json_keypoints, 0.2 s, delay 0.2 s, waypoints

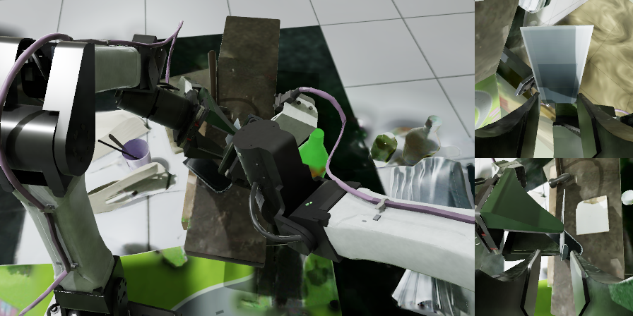R 275 82 141, 84 38 -40, 15 -85 -50, 33. L 301 103 122, 13 -85 -52, 50 -39 77, 40. Camera -120 0 701, 56 12 -82, 21 -98 0
{"right": {"points": [174.5, 36.9, 188.6, 270.8, 105.2, 154.3, 278.9, 59.5, 127.7]}, "left": {"points": [285.3, 204.1, 184.5, 316.6, 90.8, 145.8, 286.3, 114.5, 99.2]}}

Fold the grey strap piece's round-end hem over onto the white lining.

{"right": {"points": [174.9, 37.0, 190.0, 271.9, 101.3, 153.7, 278.6, 64.5, 132.1]}, "left": {"points": [285.7, 204.5, 184.1, 313.7, 93.1, 141.5, 289.2, 112.3, 103.4]}}
